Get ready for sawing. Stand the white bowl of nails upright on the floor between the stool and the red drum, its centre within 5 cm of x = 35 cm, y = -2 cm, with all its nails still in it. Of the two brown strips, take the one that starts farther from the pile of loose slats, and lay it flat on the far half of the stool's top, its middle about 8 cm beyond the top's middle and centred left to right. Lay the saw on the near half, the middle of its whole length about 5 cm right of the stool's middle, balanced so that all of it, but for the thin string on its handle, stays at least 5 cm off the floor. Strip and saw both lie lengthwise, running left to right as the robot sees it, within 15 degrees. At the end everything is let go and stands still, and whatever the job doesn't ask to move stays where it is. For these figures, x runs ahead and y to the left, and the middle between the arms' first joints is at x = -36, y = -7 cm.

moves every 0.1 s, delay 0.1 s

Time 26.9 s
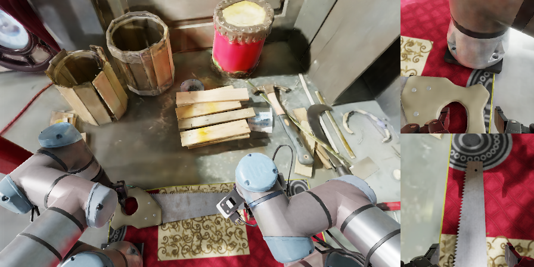C564 R533677273510599501511500401088 L425676266510591460403501477063

R500503499 L499502499
hold
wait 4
R498510500 L498510502499501500500
R496521500500501500500 L495521503
R495527500 L494527504499502500500
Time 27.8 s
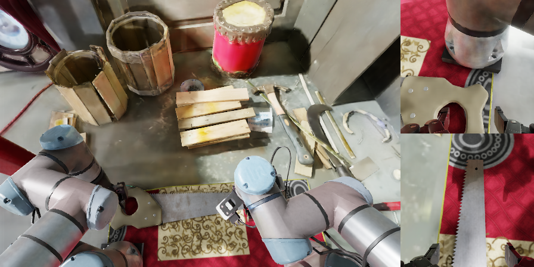C564 R533679273510599501512500401088 L424678265509591461402500478063

R495530500 L494530503
R496528500 L495528502
R497526500 L496525501
R498524499 L497523501
R499523499 L498522500
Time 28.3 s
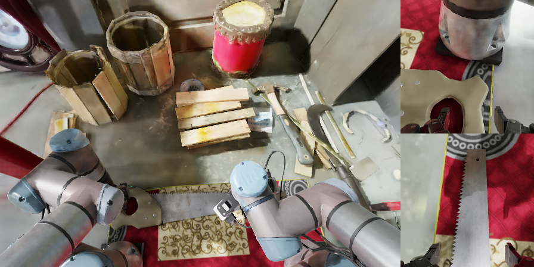C564 R532688273511599501512500401088 L423686266508591460402500480063

R499522499 L499522500
R500521500 L499521500
R500515500 L500516500
R500510500 L500510500
R500506500 L500505500500501500460
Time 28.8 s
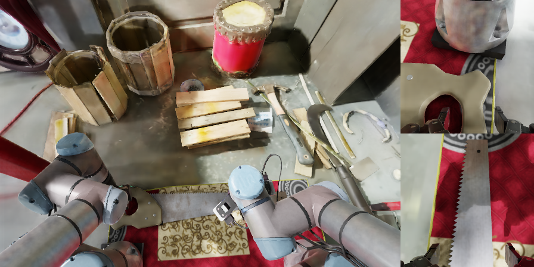C564 R531694273511599501512500401088 L422692267508591460402500480063

R500503500 L500502500500501500460
L500500499500501500460
hold
L500498499500500500460
L500498500500500500466
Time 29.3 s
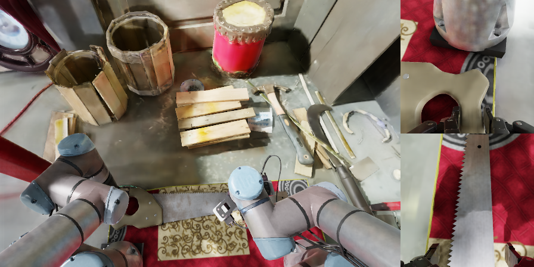C564 R531695273511599501512500401088 L422693267508591460402500480034

L500489500500500502466
L500480500500500504466
L500474501500500505490
L500472501500500505490
L499478501500500504490
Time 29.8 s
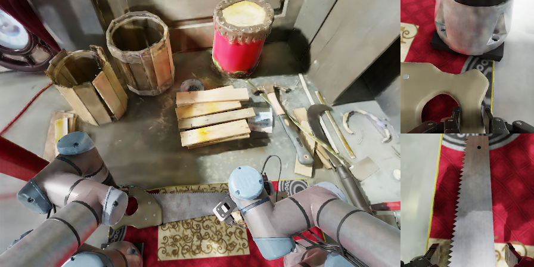C564 R531695273511599501512500401088 L422688266505591460402497481034

L499485500
R500499501500501500460 L500491500
R500499501500501500460 L500495501
R500499501500501500460 L500497501
R500500500 L500498501
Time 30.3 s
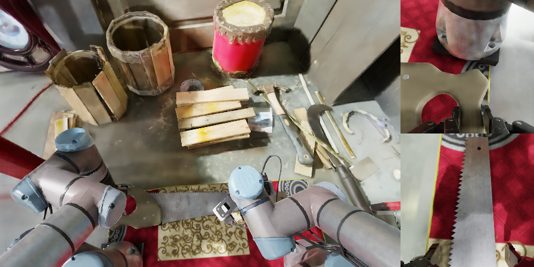C564 R531695273511599501511500401084 L422685266503591459402495481034

R500500500500500500460
R500500500500500500460
R500500500500500500460
R500500500500500500460
R500500500500500500460
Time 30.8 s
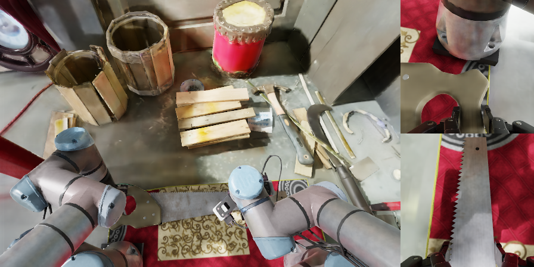C564 R531695273511599501511500401061 L422684266503591460402494481034

R499490502 L500490502
R499480504 L499480504
R496469515 L497470516
R494461526 L494463528
R493460543500501499490 L493464548500501499490
R492461557 L492466563
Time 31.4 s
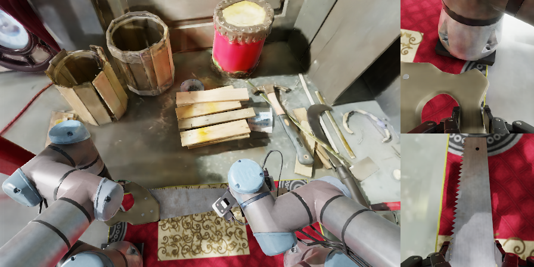C564 R531687277511599501510500401061 L421677271503591460402494481034

R505462564500502499490 L505468571500502498490
R518463566 L518470574
R536465561500502499490 L536471569
R550466556 L550472563500502498490
R557469555500501498490 L557474561
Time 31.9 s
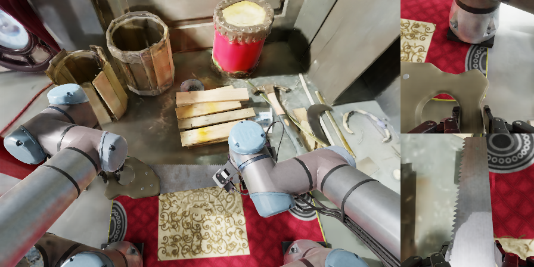C564 R533677294512599501509500400061 L424668290503592460402496482034

R560471556 L560477562
R556475561500501498490 L556481567499502499490
R552479566 L552484572
R546483570 L546488576
R542487574499501499490 L542491579500502499490
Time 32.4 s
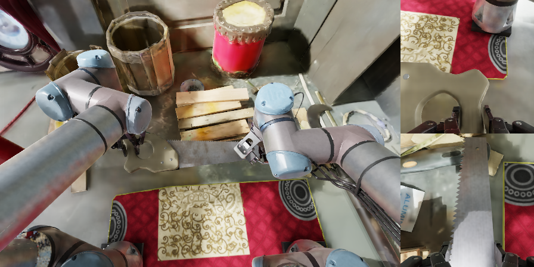C564 R550669313513599501507500400061 L440661310504591460401497484034

R536493569 L536497574
R532498564 L532502569
R523511548 L524513552
R517521534 L517523537
R510526521 L510527522
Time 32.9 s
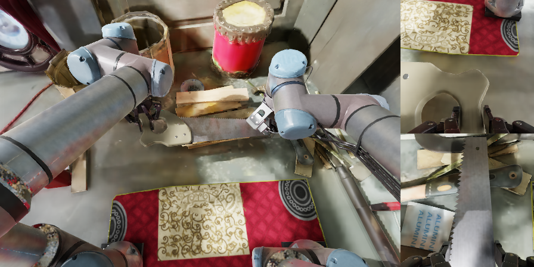C564 R560667333514599500506500400061 L450660331504591460401497485034

R506526511 L506527513
R503524505 L503525506
R501522501 L502522503
R500517500 L501517501
R500511499 L501512500
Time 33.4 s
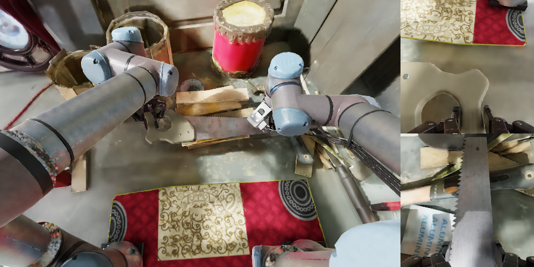C564 R562674337514599501506500400061 L452668336504591460401498485034

R500507499 L501507500
R500504499 L500504499
R500503499 L500503499
R500502499 L500502499
R500502499 L500502499
hold
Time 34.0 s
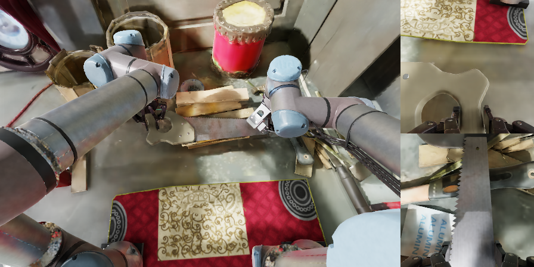C564 R562676337514599500506500400061 L452670336504591460401498485034

hold
hold
hold
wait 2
R500499500501501500527 L501499501500500499528
R500499500501501500527 L501499501500500499528
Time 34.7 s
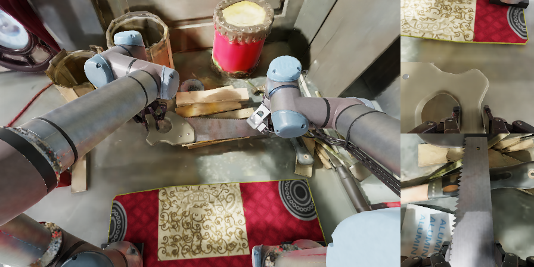C564 R562676337514599500506499400061 L452670335504591460401498485034

R500499500501501500527 L500499501500500499528
R499499500501501500527 L500500501500500500528
R499486501500501500527 L499487500500500500523
R500474500500500500513 L499475500500500500508
R505452500 L494453499
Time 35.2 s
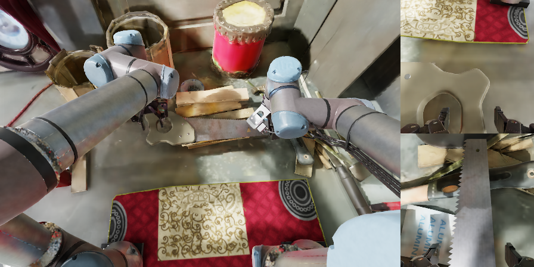C564 R562675336514599500505500400088 L453669336504591459401498486062

R510434500 L489434500
R520426500 L479426499
R528423500 L471423499
R529435499 L469434499
R528446499 L471446499
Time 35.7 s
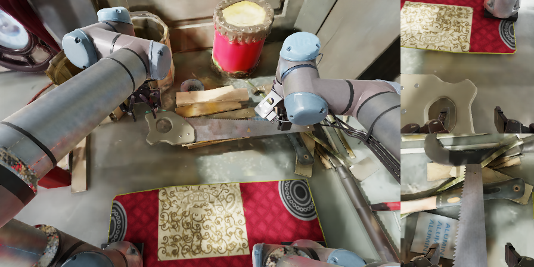C564 R566657337514599501506500400088 L449651336505591459401499485062

R520464499 L479463499
R513478499 L486477499
R507488500 L492487499
R504494500 L496494499
R502497500 L497497499
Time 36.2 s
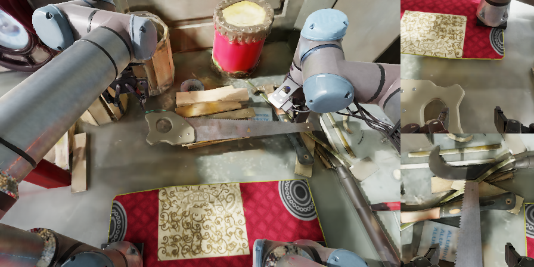C564 R572647336514599501506500400088 L443640336505591459401499485062

L498499499
hold
hold
hold
hold
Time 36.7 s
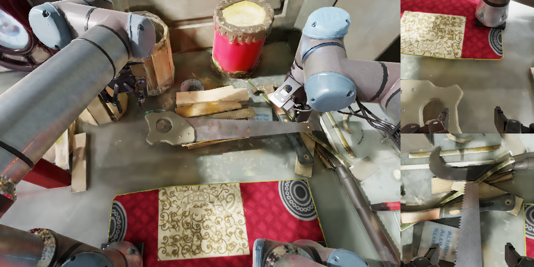C564 R572646336514599500506500400088 L442640336505591460401498486062

hold
hold
hold
hold
hold
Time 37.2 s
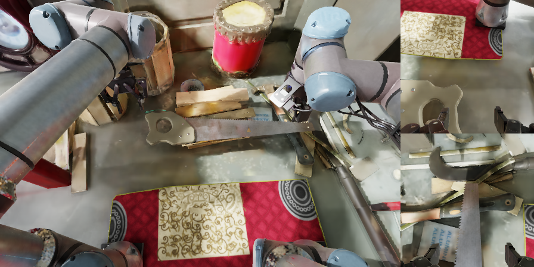C564 R572646336514599500506500400088 L442640336504591460401498486062

hold
hold
hold
hold
hold
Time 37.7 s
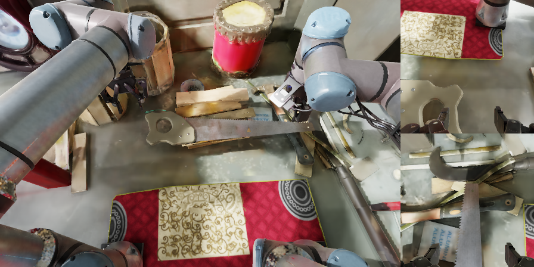C564 R572646336514599501506500400088 L442640336504591460401498486062

done
